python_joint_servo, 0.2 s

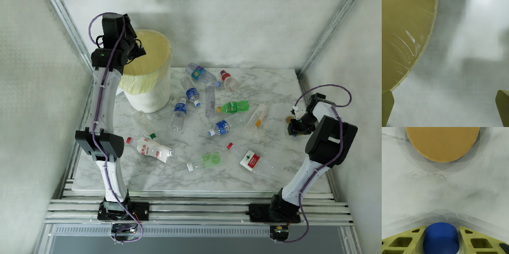R joints -22 119 85 -54 -1 -26, 359 -463 16, 3 -1 -100, 4 -100 1, 27. L joints -4 116 137 -43 0 -113, 568 255 399, 92 -9 -38, 39 35 85, 87. Camera -119 47 953, 48 -1 -88, 1 -100 1
right.servo_j([-0.377, 2.079, 1.491, -0.949, -0.010, -0.450])
right.gripper.move(0.027)
left.servo_j([-0.063, 2.030, 2.391, -0.747, 0.004, -1.965])
left.gripper.move(0.087)

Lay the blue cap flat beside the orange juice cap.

right.servo_j([-0.377, 2.078, 1.484, -0.984, -0.009, -0.448])
right.gripper.move(0.000)
left.servo_j([-0.063, 2.033, 2.377, -0.739, 0.001, -1.967])
left.gripper.move(0.088)
